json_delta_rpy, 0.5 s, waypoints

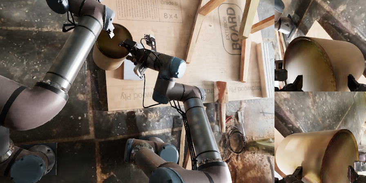R 515 -93 268, 46 56 -69, 45 52 72, 88. L 587 -9 266, -42 -49 -77, 49 59 -64, 88. Camera 189 101 1136, 14 -28 -95, -4 -96 28

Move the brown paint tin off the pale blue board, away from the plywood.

{"right": {"position": {"x": 4.2, "y": 40.8, "z": 2.6}, "rotation": {"roll": 0.1, "pitch": -0.7, "yaw": 0.3}}, "left": {"position": {"x": 0.4, "y": 35.4, "z": 1.6}, "rotation": {"roll": -0.4, "pitch": 0.1, "yaw": -0.1}}}
